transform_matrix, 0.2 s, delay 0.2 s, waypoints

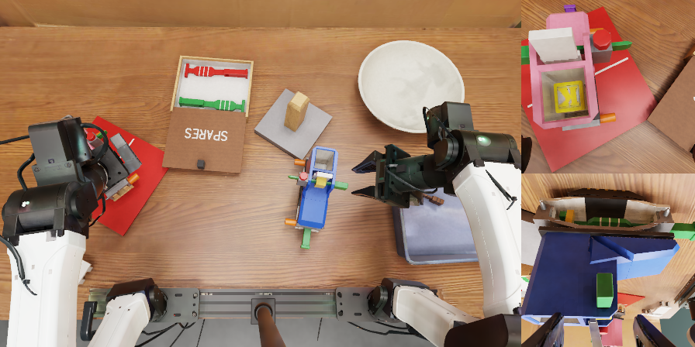R 237 -176 188, 10 58 -81, -99 17 -1, 44. L 264 319 219, 52 24 -82, 54 -84 9, 94. Camera 55 23 816, 30 -1 -95, 0 -100 1
right matrix: -0.134 -0.986 0.104 0.237 -0.799 0.169 0.577 -0.176 -0.586 -0.006 -0.810 0.188; gripper: 0.044
left matrix: 0.665 0.539 0.516 0.264 0.491 -0.837 0.242 0.319 0.562 0.093 -0.822 0.219; gripper: 0.094

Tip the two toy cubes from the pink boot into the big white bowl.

right matrix: -0.138 -0.985 0.108 0.237 -0.801 0.175 0.572 -0.176 -0.582 -0.007 -0.813 0.189
left matrix: 0.621 0.666 0.413 0.254 0.542 -0.746 0.387 0.353 0.566 -0.017 -0.824 0.208; gripper: 0.095
